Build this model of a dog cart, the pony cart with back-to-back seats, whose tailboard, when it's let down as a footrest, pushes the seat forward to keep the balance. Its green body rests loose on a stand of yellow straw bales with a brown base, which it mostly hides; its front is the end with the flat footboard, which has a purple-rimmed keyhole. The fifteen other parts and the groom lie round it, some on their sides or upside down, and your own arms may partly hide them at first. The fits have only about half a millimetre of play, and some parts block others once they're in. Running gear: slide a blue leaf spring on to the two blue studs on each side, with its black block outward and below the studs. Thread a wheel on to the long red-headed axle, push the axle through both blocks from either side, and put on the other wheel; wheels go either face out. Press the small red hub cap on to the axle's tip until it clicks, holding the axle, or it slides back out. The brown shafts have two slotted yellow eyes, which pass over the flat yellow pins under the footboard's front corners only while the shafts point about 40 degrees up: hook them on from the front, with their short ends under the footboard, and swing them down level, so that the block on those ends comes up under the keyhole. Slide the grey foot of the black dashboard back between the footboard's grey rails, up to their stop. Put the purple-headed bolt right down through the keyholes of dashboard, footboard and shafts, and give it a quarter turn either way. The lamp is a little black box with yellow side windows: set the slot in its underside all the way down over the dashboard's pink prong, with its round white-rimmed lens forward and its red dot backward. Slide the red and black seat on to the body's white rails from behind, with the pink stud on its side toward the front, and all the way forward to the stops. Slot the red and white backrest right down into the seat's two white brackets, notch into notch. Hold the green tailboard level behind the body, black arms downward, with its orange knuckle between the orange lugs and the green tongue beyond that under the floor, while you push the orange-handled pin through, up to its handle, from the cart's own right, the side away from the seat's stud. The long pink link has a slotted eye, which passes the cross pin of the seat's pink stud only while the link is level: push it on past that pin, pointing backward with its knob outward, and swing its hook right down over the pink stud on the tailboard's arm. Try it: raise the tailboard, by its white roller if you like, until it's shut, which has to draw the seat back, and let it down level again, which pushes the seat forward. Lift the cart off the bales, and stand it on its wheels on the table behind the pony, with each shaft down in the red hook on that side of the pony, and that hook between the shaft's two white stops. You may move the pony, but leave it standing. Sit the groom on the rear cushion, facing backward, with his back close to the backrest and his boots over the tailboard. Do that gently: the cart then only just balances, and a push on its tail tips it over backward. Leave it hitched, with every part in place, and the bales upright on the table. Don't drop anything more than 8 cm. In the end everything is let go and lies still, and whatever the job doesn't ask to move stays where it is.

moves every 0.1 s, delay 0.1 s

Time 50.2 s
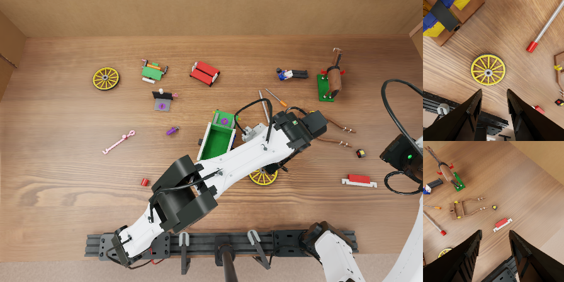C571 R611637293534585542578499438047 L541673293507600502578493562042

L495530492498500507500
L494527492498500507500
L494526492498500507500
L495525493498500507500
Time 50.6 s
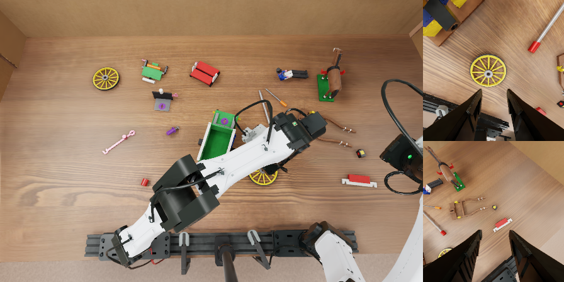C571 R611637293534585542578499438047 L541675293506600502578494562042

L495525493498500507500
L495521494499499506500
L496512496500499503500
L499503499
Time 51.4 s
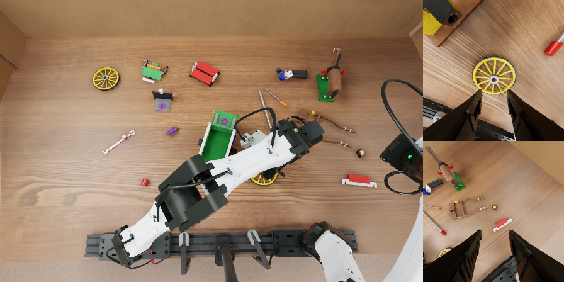C571 R611637293534585542578499438047 L540682291500600501578500562042

L501497500
L501497500
L501497500
L501497500
L501498500
L501498500
L501498500
L500498500
L500498500
L500498500
L500498500
L500498500
L500498500
L500505499499503500500
L500511498498505499500
L499516498498505500500
L498517497498505501500
L499515498498504501500
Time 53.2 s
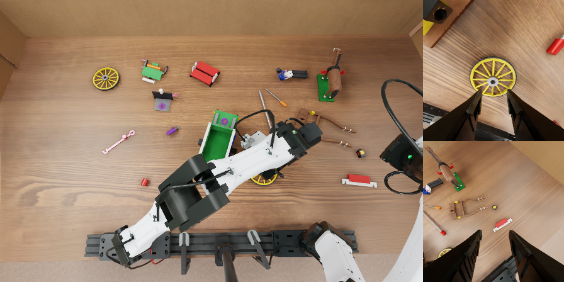C571 R611637293534585542578499438047 L540684291501600501580499561042

L498513498498504501500
L498514497498503501500
L498516497497502501500
L498516497497502501500
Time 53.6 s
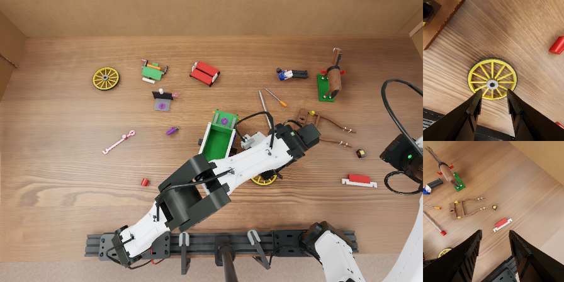C571 R611637293534584542578499438047 L540686291502600502581498559042

L498516498497501502500
L497517498497501502500
L497515498497501502500
L496515497497501503500
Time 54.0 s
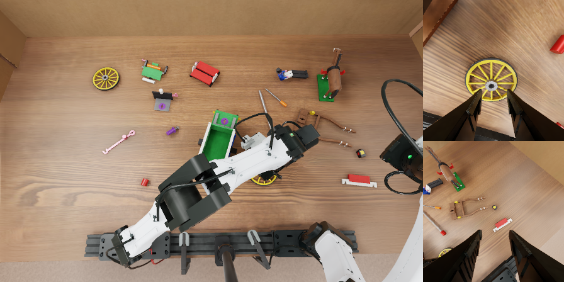C571 R611637293534584542578499438047 L540687292503600502581497558042

L496514497497501503500
L496514497497501503500
L496514497497501503500
L496514497497501503500
L496514497497501503500
L497512498498501502500
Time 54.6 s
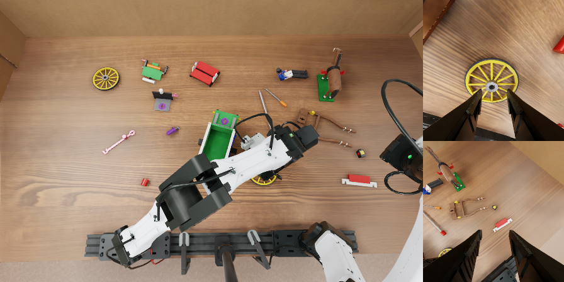C571 R611637293534584542578499438047 L540689291502600501581498558042

L498506499
hold
hold
hold
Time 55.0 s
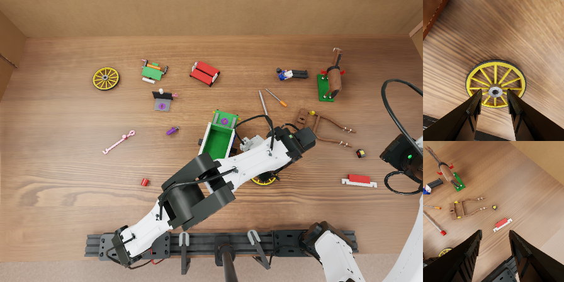C571 R611637293534584542578499438047 L539691290500600499582500557042

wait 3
L500500502
L499500503501499500500
L499500502
hold
L499500501
L499499502
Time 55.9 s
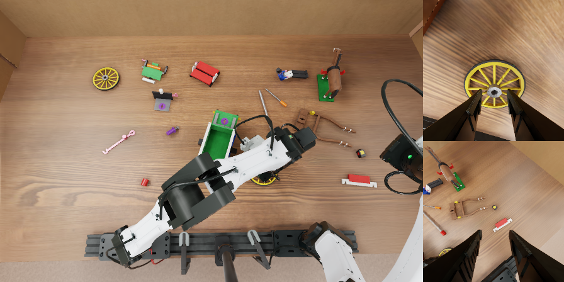C571 R611637293534584542578499438047 L540691291501600500582500557042

L499499502
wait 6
L500499501500500501460
L500499501500500500460
L502499501500500500479
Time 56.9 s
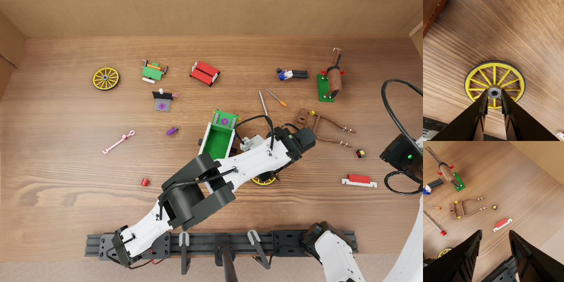C571 R611637293534584542578499438047 L539691291501600500582500557023

L501499501500500500479
L502499501500500500479
hold
L502499501
L502499501
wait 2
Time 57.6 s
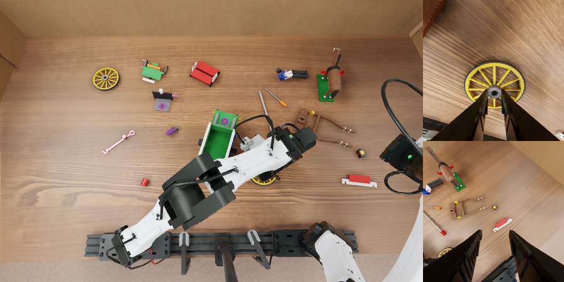C571 R611637293534584542578499438047 L540691291500600500582500557023

hold
hold
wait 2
L500488500
L500475500
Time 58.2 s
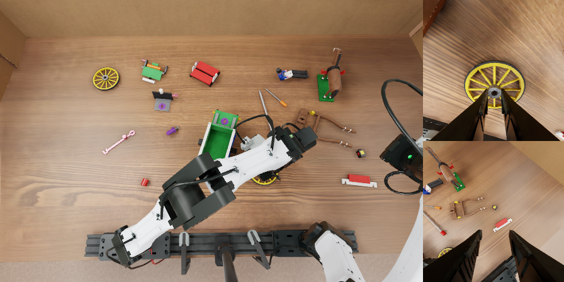C571 R611637293534584542578499438047 L540691291500600500582500557023

L502463502
L503455503501500497490
L504456503501500496490
L504453505502500494490
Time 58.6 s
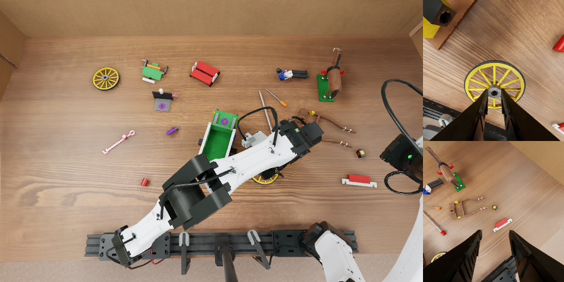C571 R611637293534584542578499438047 L539682290497600498582504557023

L504448506502499493490
L504443506502499492490
L505455504502500492490
L505456504502500490490
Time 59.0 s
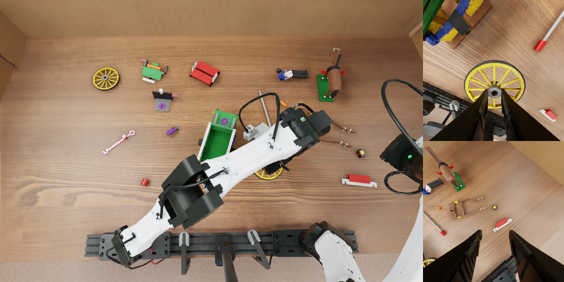C571 R611637293534584542578499438047 L539671292497600498581503558023

L502453502501500490490
L503447504501500488490
R491506504501496500489 L504447505505500482490
R481512509502492500489 L504451505508501478490
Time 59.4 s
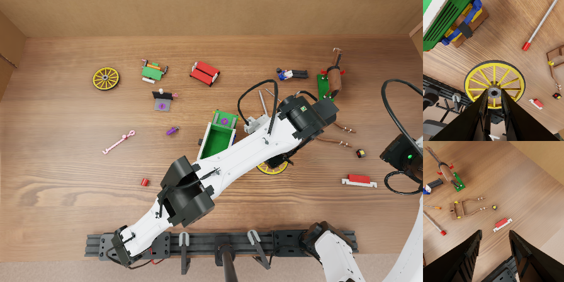C571 R611637293534584542578499438044 L540660294504600500580497560023

R470522510502487501494 L500451502509501477490
R462532507501485502500 L495453499508502479490
R467530504500487502500 L494464497505502484490
R465529504500487502500 L492465500502502486490
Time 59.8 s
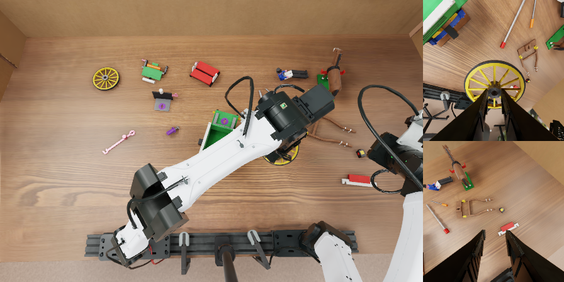C571 R604641297531581549585500448036 L542648298527596512576472559023

R463529505501485501500 L493461503501502487490
R462531504500485502500 L494458506501502486490
R463531502500485502500 L494450510501503484490
R463530503500486502500 L494442512501503482490
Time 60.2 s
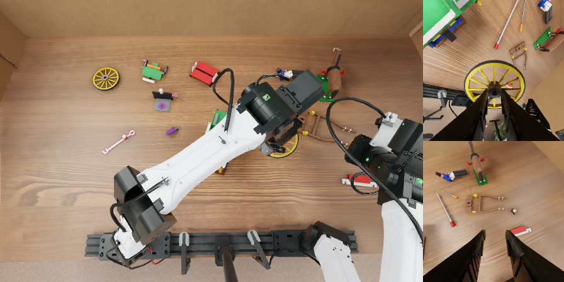C571 R593647301523579556593500462036 L540641301535593512572465560023

R462530502500485502500 L494438514501503481490
R462530501500485501500 L490444516500504481490
R463531500500486501500 L488452517498505482490
R464531500500486501500 L486461519495505484490
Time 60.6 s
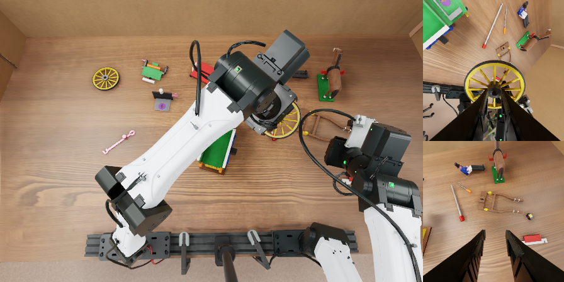C571 R582653304513577563598500479036 L536626309549586514564454562023

R464532500500486501500 L487470518497506483490
R463533499499485501500 L488478516499506482490
R467532497498487501500 L489483510500506483490
R468534499498488500500 L484482500503507483490
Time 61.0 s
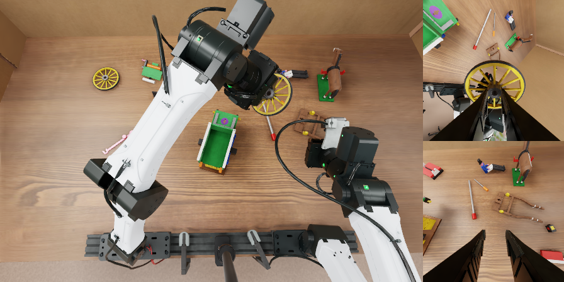C571 R569659307502573568600500497036 L530619320561578513555447564023

R467538500498487500500 L482474495508507481490
R469540499497488499500 L480470491509507482490
R474544500495490499500 L478473489510507483490
R478546504495491499500 L478479490511507483490
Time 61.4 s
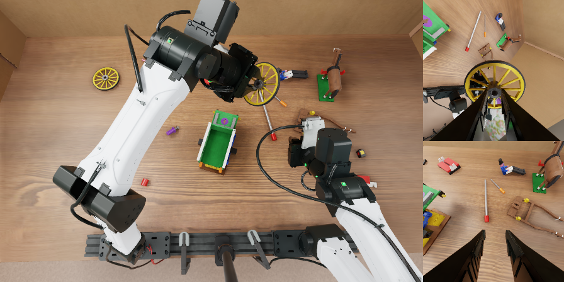C571 R558665311491570571599500513036 L524616325572567517546434560023

R483547502495493499500 L478485489510507485490
R488547500494495499500 L474486487513507484490
R492546500494497499500 L470486485516508483490
R496535495493498499500 L465489479518509483490
